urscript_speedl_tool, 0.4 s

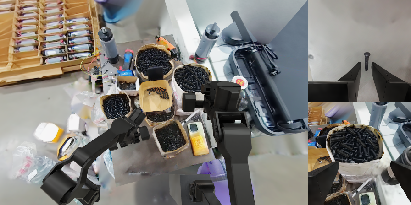R 187 566 273, -1 63 77, 100 1 1, 85. L -112 841 145, -1 100 -2, 95 2 31, 17. Camera 858, 0 92 39, 100 0 0

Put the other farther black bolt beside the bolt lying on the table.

speedl(in_tool([0.000, 0.000, 0.000, 0.00, 0.00, 0.00]), a=5) # right
rq_move(2) # right
speedl(in_tool([0.014, -0.002, -0.135, -0.02, 0.01, -0.10]), a=5) # left
rq_move(202) # left
